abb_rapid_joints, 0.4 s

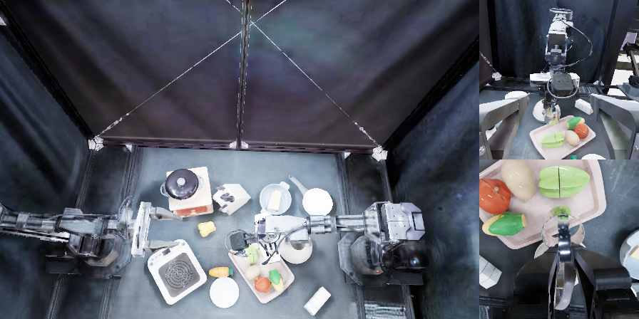R joints -2 6 11 0 74 -15, 7 -98 130, 0 -3 -100, 97 23 -1, 9. L joints 1 -56 69 -2 -15 -3, 1 172 301, 0 -100 2, -100 0 9, 63. Camera -230 19 1229, 45 -2 -90, 2 -100 3
T_ROB_R: MoveAbsJ [-2.1,5.9,10.9,0.2,73.6,-15.0], vmax, fine, tool0;
T_ROB_R: g_MoveTo 8.8;
T_ROB_L: MoveAbsJ [0.5,-55.8,69.2,-1.8,-15.1,-2.8], vmax, fine, tool0;
T_ROB_L: g_MoveTo 62.8;

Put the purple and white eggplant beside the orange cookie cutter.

T_ROB_R: MoveAbsJ [-2.1,5.2,10.5,0.2,73.7,-15.0], vmax, fine, tool0;
T_ROB_R: g_MoveTo 0.0;
